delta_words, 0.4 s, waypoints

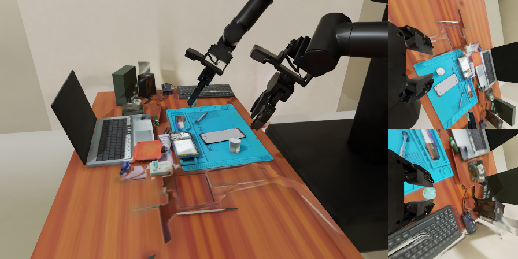R -14 530 1233, -48 87 13, 26 0 97, 38. L 173 419 807, -50 86 9, 17 -1 99, 62. Camera 555, 0 48 88, 100 1 0

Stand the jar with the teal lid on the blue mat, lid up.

R right 29 up 47 near 32 ccw 2 close 19
